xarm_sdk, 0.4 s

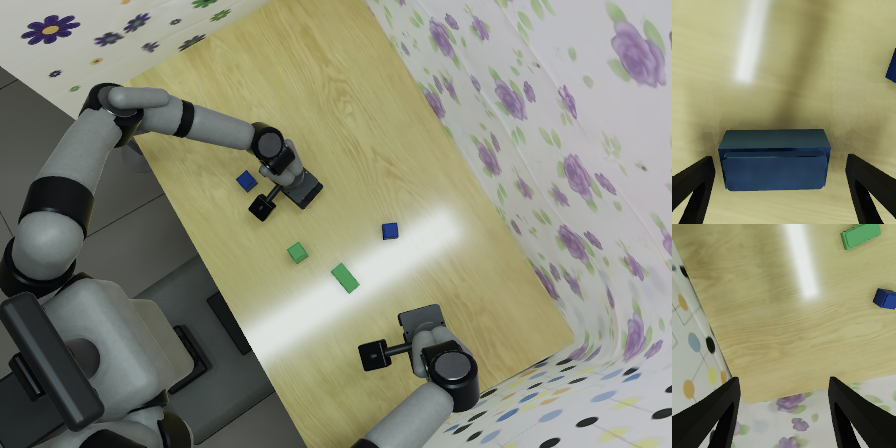R 406 -264 335, -1 1 -100, 33 94 0, 54. L 389 138 28, -1 2 -100, -25 97 3, 81. Camera 321 -143 1512, 6 10 -99, 82 -57 0
right.set_servo_cartesian([405.9, -264.0, 335.0, 179.8, -0.5, 160.7])
right.set_gripper_position(514)
left.set_servo_cartesian([389.0, 138.0, 28.2, 178.5, -0.5, -165.4])
left.set_gripper_position(761)

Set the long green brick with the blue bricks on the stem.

right.set_servo_cartesian([405.8, -264.1, 334.8, 179.8, -0.5, 160.7])
right.set_gripper_position(525)
left.set_servo_cartesian([390.7, 136.0, 20.5, 179.3, 0.0, -165.8])
left.set_gripper_position(777)
